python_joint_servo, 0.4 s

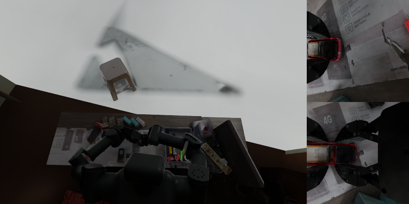R joints -43 -17 80 -97 -53 67 -14, 292 81 24, 11 33 -94, 94 -33 0, 45. L joints -16 42 -47 -98 158 -12 67, 306 123 27, -15 -42 -90, 94 -33 0, 42. Camera 72 -33 1373, 40 2 -92, 4 -100 0
right.servo_j([-0.746, -0.293, 1.400, -1.691, -0.928, 1.169, -0.240])
right.gripper.move(0.045)
left.servo_j([-0.288, 0.729, -0.828, -1.707, 2.766, -0.215, 1.178])
left.gripper.move(0.042)

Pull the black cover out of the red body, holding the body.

right.gripper.move(0.035)
left.servo_j([-0.289, 0.728, -0.830, -1.703, 2.766, -0.211, 1.176])
left.gripper.move(0.027)
